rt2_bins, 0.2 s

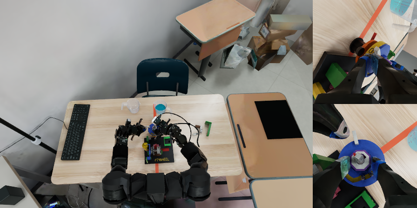R 390 3 102, 42 57 -71, 80 -60 0, 32. L 398 65 81, 36 -65 -67, 54 -44 72, 0. Camera -87 -10 1242, 50 0 -87, -3 -100 -2

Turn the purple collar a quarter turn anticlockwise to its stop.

0 128 128 128 128 127 155 204 129 128 128 128 128 128 255
